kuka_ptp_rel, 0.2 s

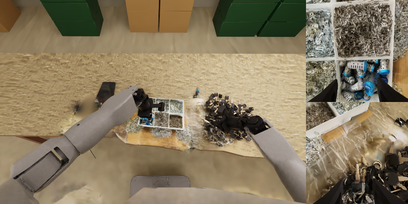R joints 15 -39 10 97 -3 -22 41, 447 -276 100, 41 52 -75, 79 -61 1, 39. L joints 25 33 -55 -86 -25 28 66, 493 79 83, -3 -27 -96, -99 13 -1, 53. Torso joints -96. Base. Head 0 63. Camera 158 58 884, 45 0 -89, 0 -100 0

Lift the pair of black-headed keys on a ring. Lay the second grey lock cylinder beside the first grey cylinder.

R: PTP_REL {A1 -0.62, A2 -0.08, A3 0.71, A4 -1.17, A5 0.12, A6 0.93, A7 0.96}
R: GRIP(39.1)
L: PTP_REL {A1 0.34, A2 -0.27, A3 -0.26, A4 0.57, A5 -0.04, A6 -0.15, A7 0.36}
L: GRIP(54.0)
